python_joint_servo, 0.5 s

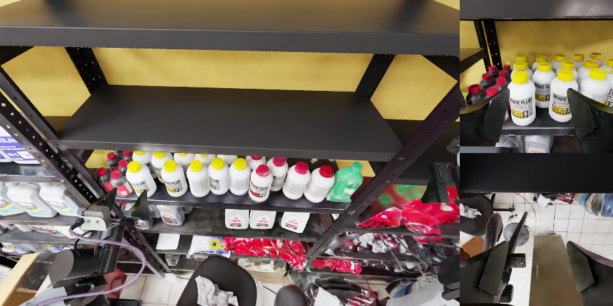R joints -36 98 124 -93 -16 -33, 275 -563 195, 46 1 -89, 1 -100 -1, 87. L joints -43 35 12 51 -38 18, 257 316 186, 93 -2 37, -2 -100 0, 86. Camera -49 9 703, 68 3 -74, 5 -100 0
right.servo_j([-0.628, 1.716, 2.157, -1.624, -0.286, -0.580])
right.gripper.move(0.087)
left.servo_j([-0.743, 0.612, 0.206, 0.896, -0.663, 0.310])
left.gripper.move(0.086)

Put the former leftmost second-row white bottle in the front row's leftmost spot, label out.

left.servo_j([-0.747, 0.622, 0.193, 0.896, -0.676, 0.315])
left.gripper.move(0.087)
